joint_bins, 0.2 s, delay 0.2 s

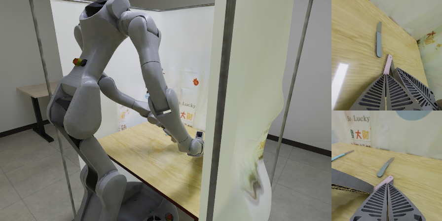R joints -72 -31 -14 -60 22 26 19, 398 -288 28, 79 33 -52, 39 -92 0, 0. L joints 52 -9 38 -57 -46 14 7, 381 -243 23, 46 -59 -67, -3 -76 64, 0. Camera -609 -835 702, 72 60 -34, 64 -77 0

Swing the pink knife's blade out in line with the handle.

130 129 127 134 128 131 129 0 128 128 128 127 128 129 129 0
